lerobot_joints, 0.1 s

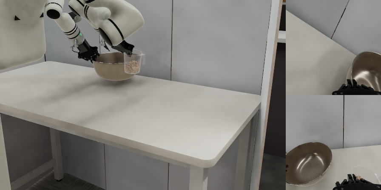R joints 27 113 -130 -108 -13 80 67, 444 -118 174, 78 2 -63, -2 -100 -6, 2. L joints -51 -109 128 67 -10 -62 -99, 530 127 104, 67 3 -74, 41 -85 33, 7. Camera -605 -820 441, 81 49 -32, 52 -85 0
{"right_j1.pos": 27.4, "right_j2.pos": 112.9, "right_j3.pos": -130.5, "right_j4.pos": -108.0, "right_j5.pos": -13.1, "right_j6.pos": 79.9, "right_j7.pos": 67.1, "right_grip.pos": 3, "left_j1.pos": -50.9, "left_j2.pos": -109.3, "left_j3.pos": 127.6, "left_j4.pos": 67.1, "left_j5.pos": -9.6, "left_j6.pos": -61.8, "left_j7.pos": -99.3, "left_grip.pos": 11}

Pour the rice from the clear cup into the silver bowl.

{"right_j1.pos": 34.9, "right_j2.pos": 118.3, "right_j3.pos": -124.6, "right_j4.pos": -108.3, "right_j5.pos": -11.8, "right_j6.pos": 89.4, "right_j7.pos": 67.1, "right_grip.pos": 0, "left_j1.pos": -46.9, "left_j2.pos": -108.0, "left_j3.pos": 129.5, "left_j4.pos": 74.3, "left_j5.pos": -8.2, "left_j6.pos": -64.8, "left_j7.pos": -99.9, "left_grip.pos": 0}
